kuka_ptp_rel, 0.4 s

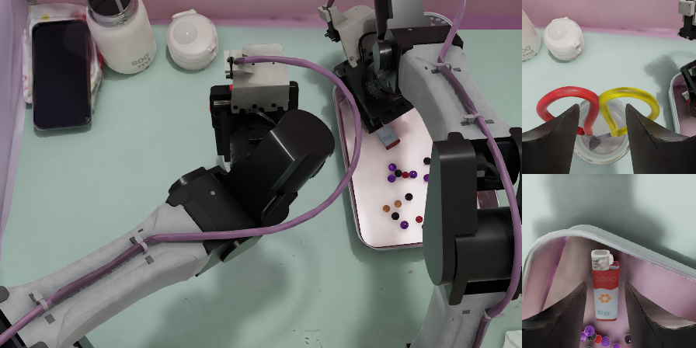R joints 7 114 78 -40 -7 -27, 384 -162 19, 21 16 -96, 56 -83 -1, 36. L joints -49 83 54 -8 -47 -29, 333 9 165, 91 9 -41, 9 -100 0, 44. Camera -1 -12 954, 30 1 -95, 4 -100 0

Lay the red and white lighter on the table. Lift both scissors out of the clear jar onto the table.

R: PTP_REL {A1 0.11, A2 -0.06, A3 1.41, A4 -0.94, A5 0.60, A6 0.21}
R: GRIP(8.2)
L: PTP_REL {A1 0.08, A2 -0.13, A3 1.22, A4 -1.21, A5 -0.21, A6 0.07}
L: GRIP(0.0)
